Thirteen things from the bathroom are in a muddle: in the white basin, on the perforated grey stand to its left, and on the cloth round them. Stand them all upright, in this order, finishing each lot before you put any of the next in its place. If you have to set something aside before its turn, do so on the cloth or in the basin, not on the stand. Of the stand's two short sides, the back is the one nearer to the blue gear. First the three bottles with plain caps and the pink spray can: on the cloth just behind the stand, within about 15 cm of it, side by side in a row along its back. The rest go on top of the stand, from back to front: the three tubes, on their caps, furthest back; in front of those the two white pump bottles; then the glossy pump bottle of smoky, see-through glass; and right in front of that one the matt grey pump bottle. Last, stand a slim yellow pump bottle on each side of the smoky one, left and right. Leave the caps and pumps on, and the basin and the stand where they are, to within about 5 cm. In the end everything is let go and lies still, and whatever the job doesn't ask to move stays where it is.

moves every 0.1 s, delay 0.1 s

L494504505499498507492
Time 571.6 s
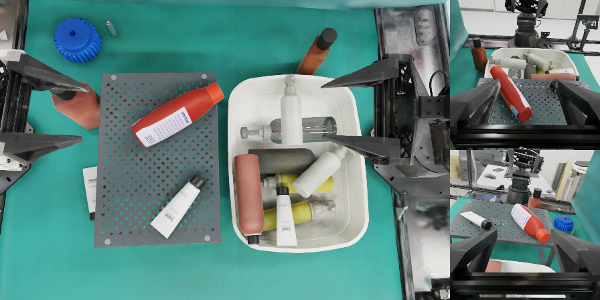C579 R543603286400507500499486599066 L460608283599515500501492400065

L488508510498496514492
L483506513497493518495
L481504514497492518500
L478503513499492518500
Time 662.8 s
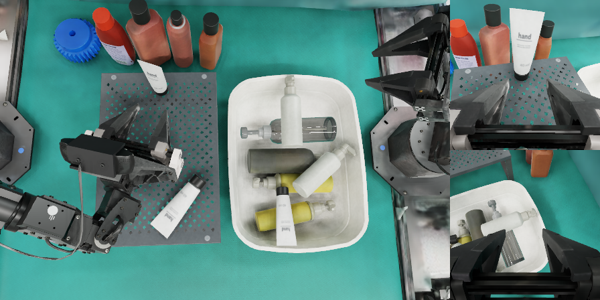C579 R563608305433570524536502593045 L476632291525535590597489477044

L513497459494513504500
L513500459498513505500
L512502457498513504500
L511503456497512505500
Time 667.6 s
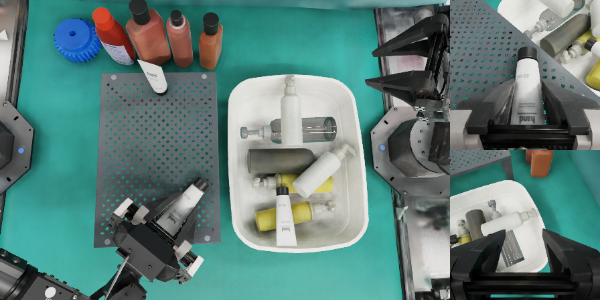C579 R563608305433570524536502593045 L491643255551553568578505438029

L498504507500498501471
L498504507500498501471
L498504506
L498503507
L498504506
L499503506
L498503505
L498503504
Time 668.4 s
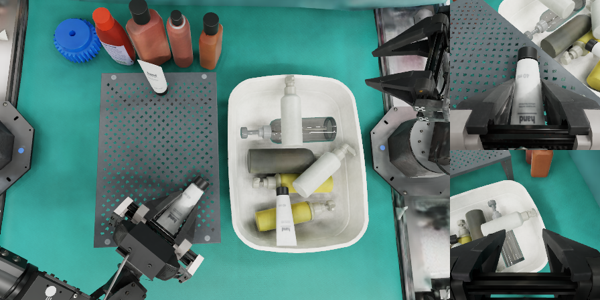C579 R563608305433570524536502593045 L491643255551553568579505438029

L498503505
L499503505
L499502504
L498503504
L499490503
L501476501499500501490
L500466505497498502490
L500456506493497500490
L495460513488494502490
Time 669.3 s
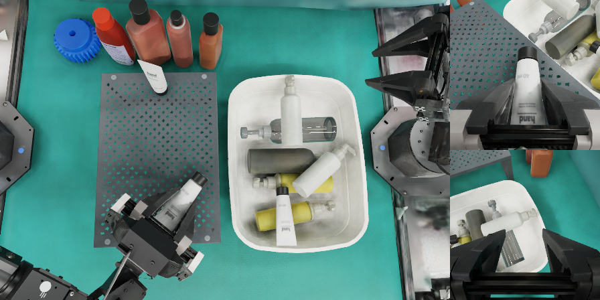C579 R563608305433570524536502593045 L490638257547556568579508439029

L492468520484491504490
L490475523482490505490
L489479525481490505490
L487482525481490506490
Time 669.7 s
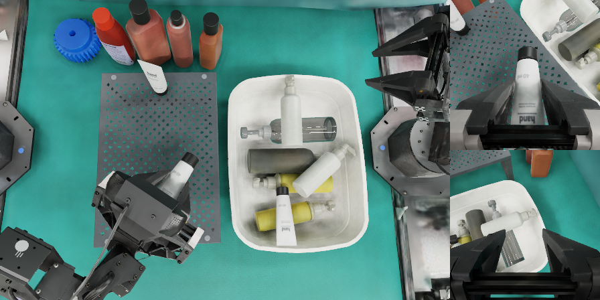C579 R563608305433570524536502593045 L487630264535570562585504447029

L486482525481490506490
L485483526481490505490
L484483527481490505490
L482484528481490505490
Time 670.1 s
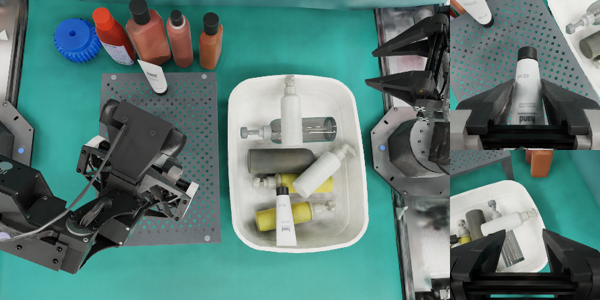C579 R563608305433570524536502593045 L480627273520585548591503458029

L481485527481490505490
L479487523481489504490
L478489520481489503490
L478491516481490501490
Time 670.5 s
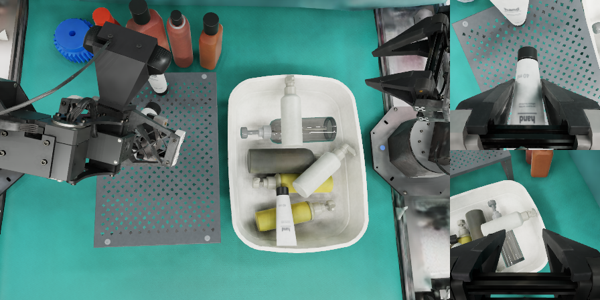C579 R563608305433570524536502593045 L473624282507595529596502471029

L477494514481490501490
L476497516481489501490
L476499517481489501490
L478501523481488499490
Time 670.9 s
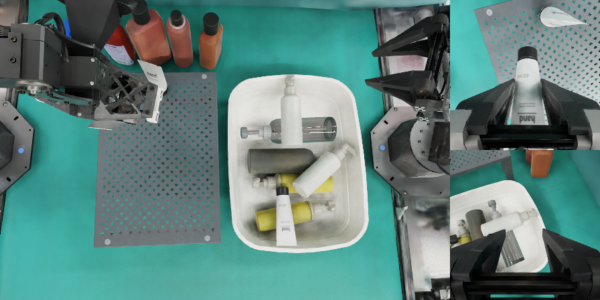C579 R563608305433570524536502593045 L464622288502600508599499485029

L479503527481488499490
L484504526481489499490
L487505524480489499490
L493504516479491499490
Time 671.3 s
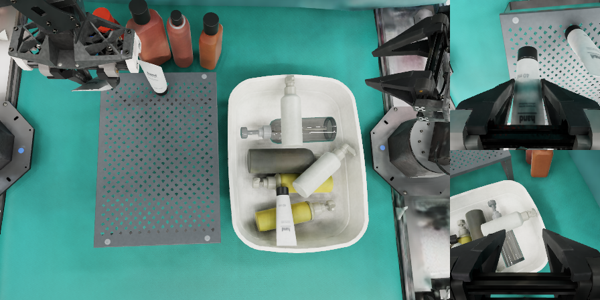C579 R563608305433570524536502593045 L457622297504599485600497500029

L498504511479491499490
L504505504478493500490
L508503502478494500490
L512502500478495499490
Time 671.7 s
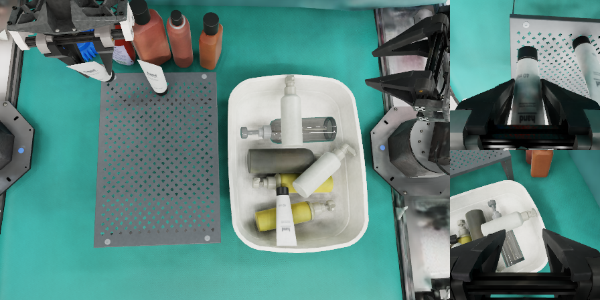C579 R563608305433570524536502593045 L456623301506592462599499513029

L515501500478496498490
L514504499484497498490
L511507499490499498490
L509507498494500498490
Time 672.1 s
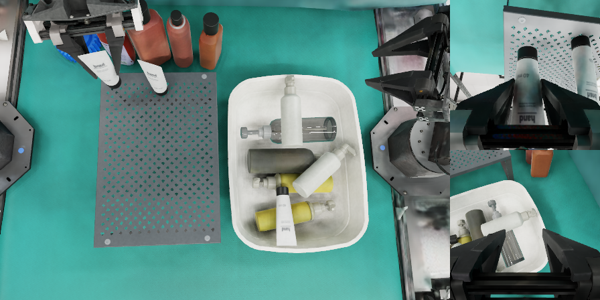C579 R563608305433570524536502593045 L459625302508582443598503518029

L508507498495500498490
L506507498495499498490
L504508498495499499490
L505508499495499499490
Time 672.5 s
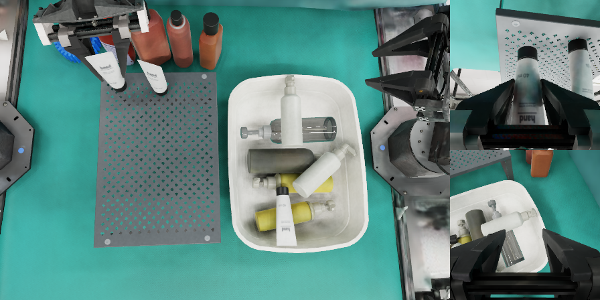C579 R563608305433570524536502593045 L460627302510579439598502519029

L504507498496500499490
L504504498497500499490
L503501498
L503500497
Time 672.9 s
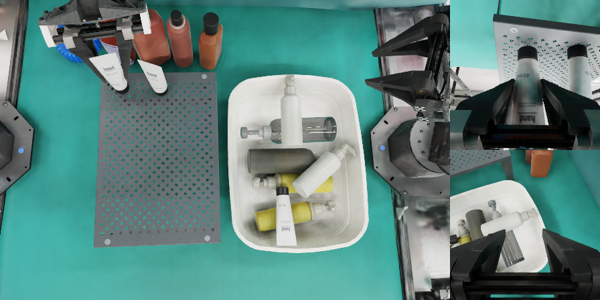C579 R563608305433570524536502593045 L461629302510577437598503519029

L503500498
L502500498
L502500498
L502500498
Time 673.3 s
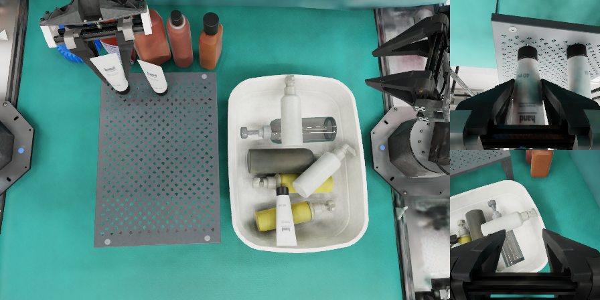C579 R563608305433570524536502593045 L461629301511576436598502519029

L501500500
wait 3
L500501500502500500490
L500504502503500500490
L500504503504500500490
L499504501504501500490
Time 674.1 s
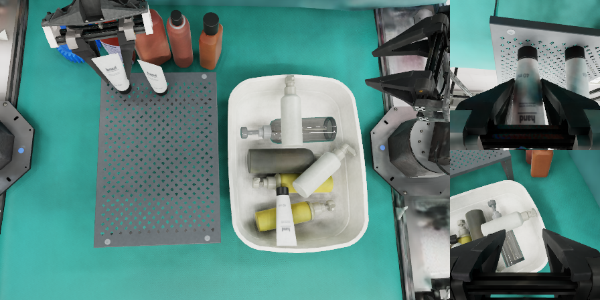C579 R563608305433570524536502593045 L461630302511577437598502520029

L499505500503501500490
L499506499
L499505499
L500506498
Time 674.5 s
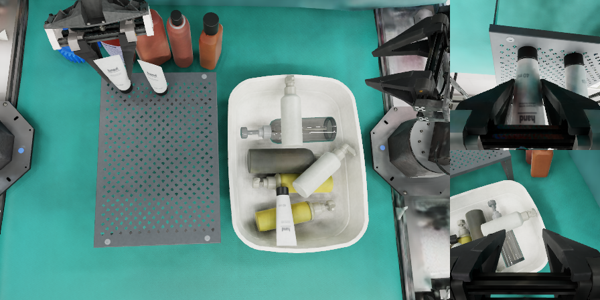C579 R563608305433570524536502593045 L461632303511579439598501520029

L500500500
L500500500500500500490
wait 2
R495504493501494495500 L499501500500500500518
R490507487503487491500 L499501500500500500518
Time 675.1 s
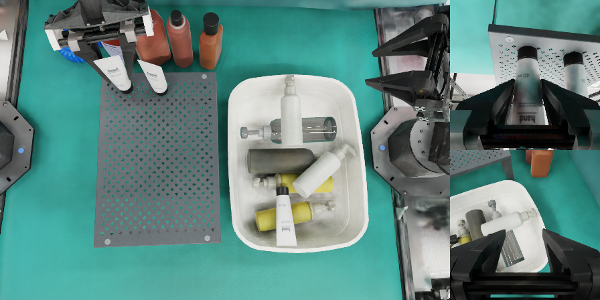C579 R563609305433570524535502594045 L461632303512579439598501520030

R487508482504482489500 L498495504500500500515
R486506481504482489500 L498488508
R486505480504482490500 L498479515
R486505479505482490500 L498472521
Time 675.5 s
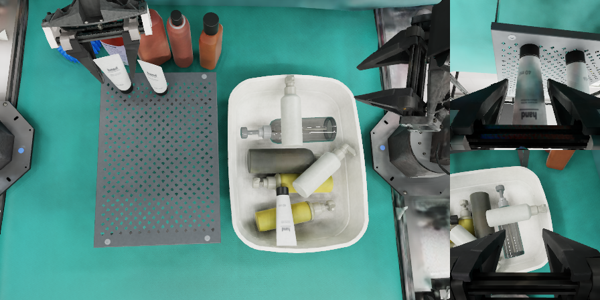C579 R558613300440579515516494598045 L461630303511578439598501519046

R487505479505482490500 L497474521506501496500
R488506479505481490500 L497477518510503493500
R488506480505481490500 L497480513514505490500
R488506480505482490500 L497481510517506487500
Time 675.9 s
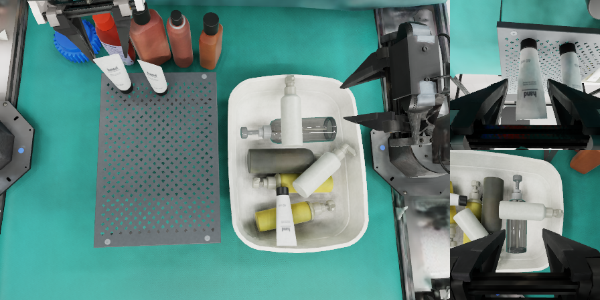C579 R553616292449586507492487599045 L459623309512581443599496516046

R489507478505482490500 L496484507518507487500
R489506478505481491500 L494487504518508488500
R489506477505481491500 L492488501518510489500
R490507478505481491500 L491488499518511489500
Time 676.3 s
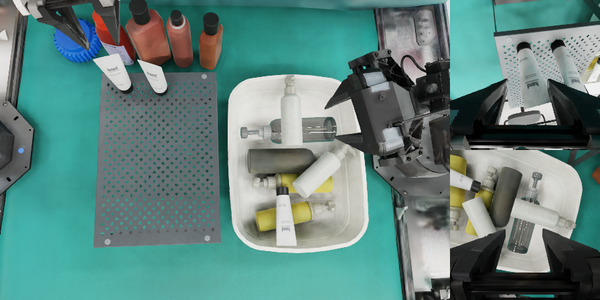C579 R548620285460592502468484593045 L457619312521589459598479504046

R490507477505481491500 L489488497518512490500
R491507477505482491500 L488487497518512491500
R491507477506482491500 L487488496518513492500
R492508477506481491500 L486488495518513492500
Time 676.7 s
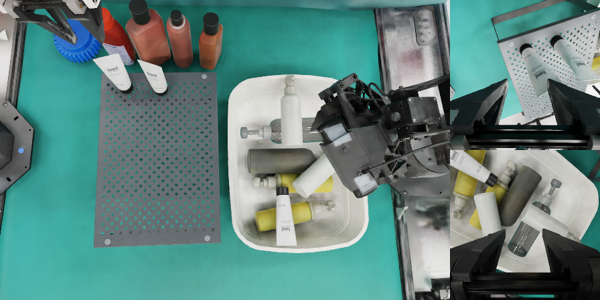C579 R544625277473596500446484583045 L453615311527593475594468484046

R492508477506480492500 L486490494518513493500
R492508477506481492500 L487491495517513493500
R492509477505481492500 L488494495517514493500
R493510477505481492500 L489495496518514493500
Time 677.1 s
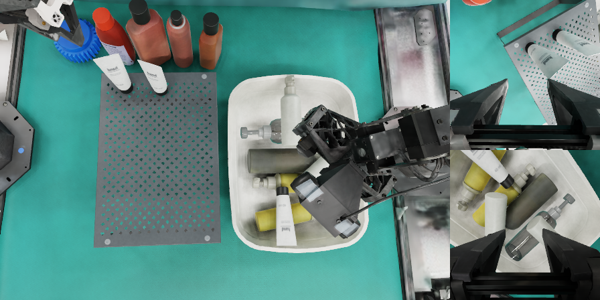C579 R541630268484599502426487566045 L447612309533594490586465463046

R494510477505481492500 L490497495518514493500
R494510477506481492500 L491498495518514493500
R495511478506481493500 L491500494517514493500
R496510478506481493500 L492501495517513493500
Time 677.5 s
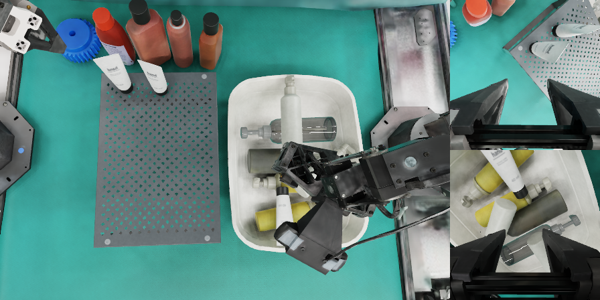C579 R538636260495600507412493547045 L443611308541591503575468442046

R496510479506481493500 L492502495517513494500
R496511481506481493500 L493502495517514494500
R497512482506480493500 L494503495517514494500
R498513483507481493500 L494502495518514494500
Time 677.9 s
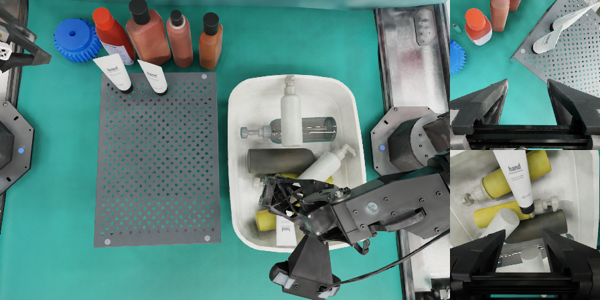C579 R537643253504599515403500525045 L439611306550585514561476424046

R499514489506485495500 L496502496515511495500
R500513493503489497500 L498503498511508497500
R500510496502492498500 L499502499508506498500
R500508497502494499500 L500502499506505499500
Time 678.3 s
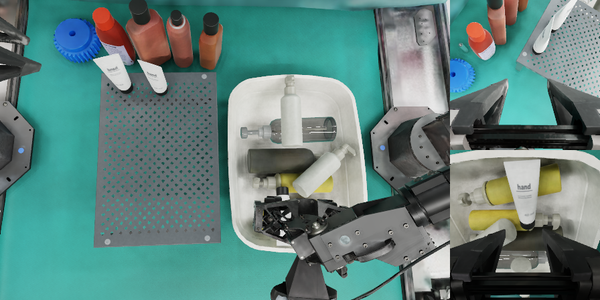C579 R536650248508597522401507508045 L437611305558579520550486414046

R502506498502495499500 L501502500506504499500
R503504498501495500500 L502502501505504499500
R503502498500496500500 L502501500504503499500
R503499500 L500501499506505498500
